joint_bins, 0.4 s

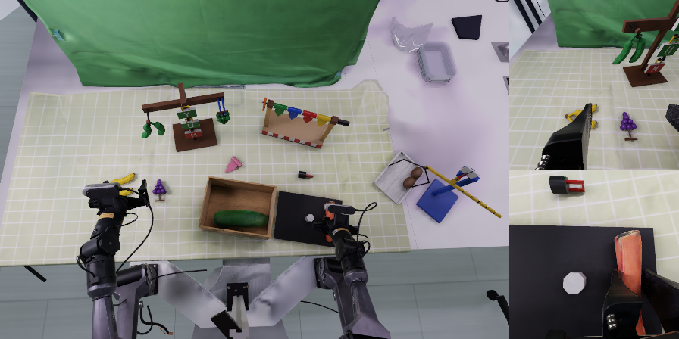R joints -13 49 -4 0 15 -6, 161 -320 27, 49 -7 -87, -13 -99 0, 29. L joints 12 42 -27 -26 24 31, 253 312 192, 82 0 -57, 0 -100 0, 97. Camera 22 1 1045, 30 -7 -95, -4 -100 6

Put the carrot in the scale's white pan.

126 108 107 112 168 146 48 128 128 128 128 128 128 255
